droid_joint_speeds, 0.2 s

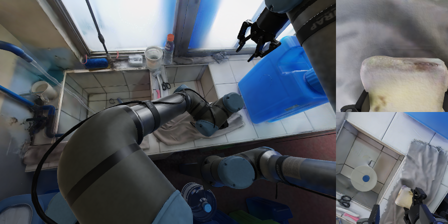R joints -85 -79 -91 -100 92 67, 418 -397 693, 0 0 -100, -88 -47 0, 55. L joints -146 -124 -93 -48 99 116, 295 -308 340, 15 2 -99, -14 99 0, 86. Camera 73 -1 1060, 36 -14 -92, -17 -98 8

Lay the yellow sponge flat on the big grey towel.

[0.00, 0.00, 0.00, 0.00, 0.00, 0.00, 0.38, 0.02, 0.01, 0.00, -0.02, -0.02, -0.01, 0.14]
